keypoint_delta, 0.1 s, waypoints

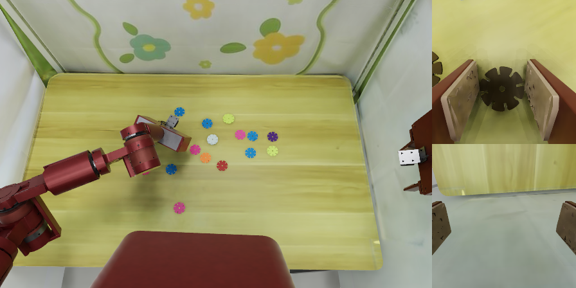R 404 660 213, 1 100 2, 6 -2 100, 74. L -125 914 405, 19 90 38, 89 0 -46, 32. Camera 930, 0 93 38, 100 0 0

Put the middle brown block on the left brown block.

R499501498 L501476498494500501505500495
